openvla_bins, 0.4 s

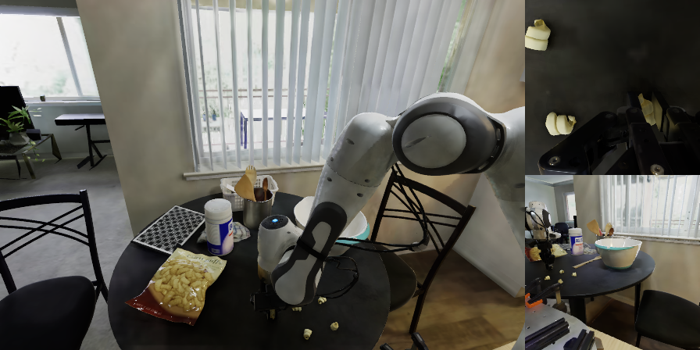R 30 427 778, 0 91 42, -99 4 -9, 17. Camera 736, 2 -91 -42

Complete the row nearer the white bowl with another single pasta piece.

128 128 128 128 128 128 8
